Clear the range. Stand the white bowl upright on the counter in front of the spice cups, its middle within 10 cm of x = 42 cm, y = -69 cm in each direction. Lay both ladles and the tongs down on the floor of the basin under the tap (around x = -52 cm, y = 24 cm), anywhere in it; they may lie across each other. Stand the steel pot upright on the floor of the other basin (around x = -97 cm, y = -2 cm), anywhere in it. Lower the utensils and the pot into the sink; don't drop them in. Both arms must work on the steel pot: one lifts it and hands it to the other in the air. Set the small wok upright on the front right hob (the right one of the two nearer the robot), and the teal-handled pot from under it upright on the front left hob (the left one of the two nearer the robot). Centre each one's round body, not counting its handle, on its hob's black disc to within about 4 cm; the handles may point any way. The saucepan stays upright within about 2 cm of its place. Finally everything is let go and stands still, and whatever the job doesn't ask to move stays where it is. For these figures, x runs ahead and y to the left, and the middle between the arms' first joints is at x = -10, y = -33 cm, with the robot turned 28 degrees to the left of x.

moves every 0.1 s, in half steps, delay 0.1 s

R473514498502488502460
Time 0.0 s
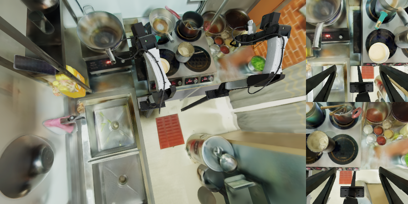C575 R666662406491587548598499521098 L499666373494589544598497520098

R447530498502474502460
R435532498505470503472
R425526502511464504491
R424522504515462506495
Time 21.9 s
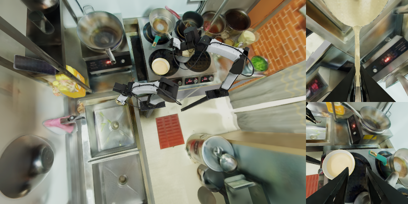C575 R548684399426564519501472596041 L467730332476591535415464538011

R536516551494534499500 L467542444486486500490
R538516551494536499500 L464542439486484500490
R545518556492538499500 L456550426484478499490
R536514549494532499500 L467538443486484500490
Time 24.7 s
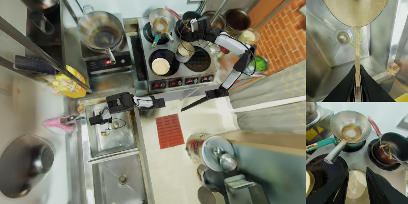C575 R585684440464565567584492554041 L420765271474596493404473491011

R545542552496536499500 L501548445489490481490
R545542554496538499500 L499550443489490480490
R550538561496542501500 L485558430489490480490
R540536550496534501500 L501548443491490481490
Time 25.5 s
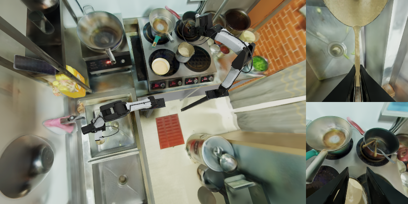C575 R595685451478564573595497531041 L408773255478596486404476484011

R536540535495526497500 L523542466493494479490
R534538533495526497500 L534534483495494481490
R530538534495526497500 L537530492497496480490
R532538537495526497500 L534528495497498482490
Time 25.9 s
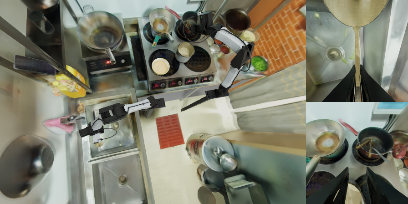C575 R598685455484564575598499522041 L406776250481597483404478483011

R534542535495526495500 L531528493496498485490
R533542531495524495500 L531528493496498485490
R531542528495522495500 L527526494496498486490
R528540526495520495500 L519516495496498490490
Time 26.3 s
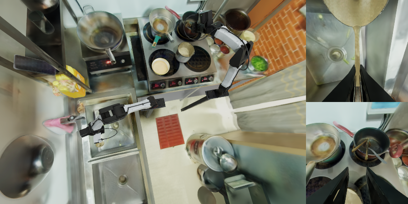C575 R601685459489564576599501514041 L408778250485597482403481482011

R529540528495520495500 L507504495
R526540526495520495500 L499496496
R524540521497516494500 L495494497
R519540517497514492500 L496496499
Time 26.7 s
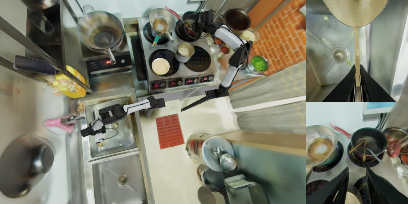C575 R603685461491564576600502510041 L411780250489598481403485482011

R516540514497512492500 L496496499
R516540514497512492500 L496496501
R516540514495510493500 L496496501
R512538512495508493500 L496496501
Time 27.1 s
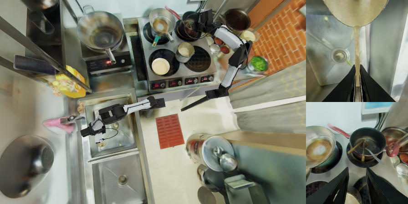C575 R604686461494565576600501507041 L411780250489598481403485482011

R509524509497506496500 L496496501
R507506503 L496496501
R502492502 L496496501
R500492500 L498496500
